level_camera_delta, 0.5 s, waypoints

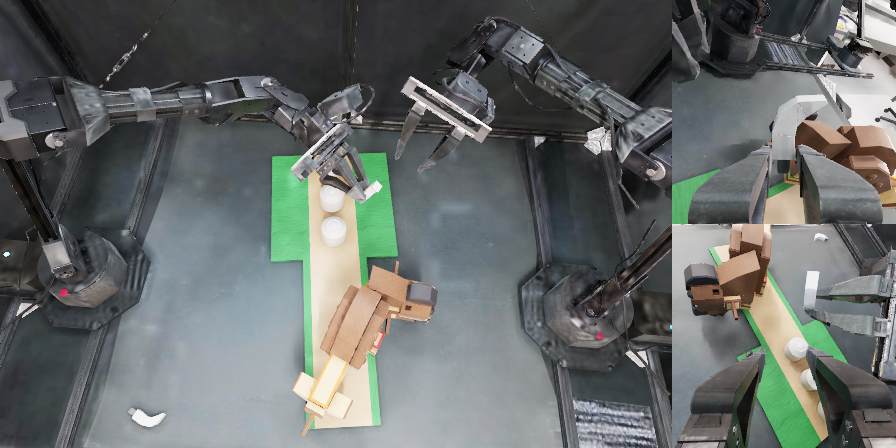R 130 616 418, -52 58 -63, -85 -28 44, 35. L 53 640 370, 71 39 -59, -44 -42 -80, 15. Camera 867, 1 90 44, 100 -1 0

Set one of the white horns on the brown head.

R498505500499500500501 L527516509479473502485
